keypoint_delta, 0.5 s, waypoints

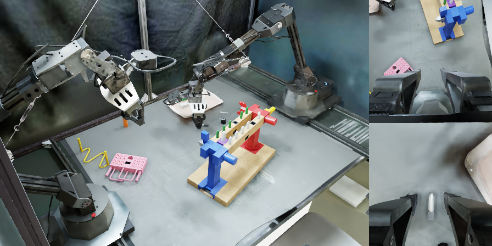R 55 743 984, -1 100 0, 1 0 100, 33. L -117 452 622, 38 89 25, 54 1 -84, 29. Camera 755, 0 60 80, 100 0 0

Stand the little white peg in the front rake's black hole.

R504502500504500533504500467 L500500500497499504502500496
